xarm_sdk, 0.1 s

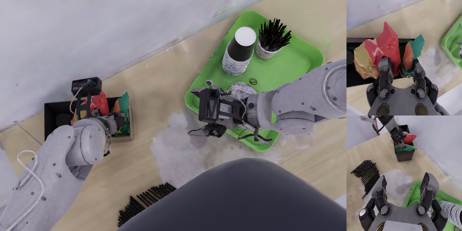R 366 -160 180, 51 72 -47, 82 -58 1, 94. L 478 4 96, 33 -39 -86, -41 -88 24, 41. Camera 183 -3 1096, 21 -12 -97, -50 -86 0
right.set_servo_cartesian([365.8, -160.1, 179.7, 179.4, -61.8, 55.4])
right.set_gripper_position(659)
left.set_servo_cartesian([478.4, 4.3, 95.9, 164.2, -26.8, -17.8])
left.set_gripper_position(287)

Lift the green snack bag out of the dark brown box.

right.set_servo_cartesian([365.7, -160.1, 179.8, 179.5, -61.8, 55.3])
right.set_gripper_position(666)
left.set_servo_cartesian([477.0, 1.5, 82.4, 164.2, -26.7, -17.7])
left.set_gripper_position(282)
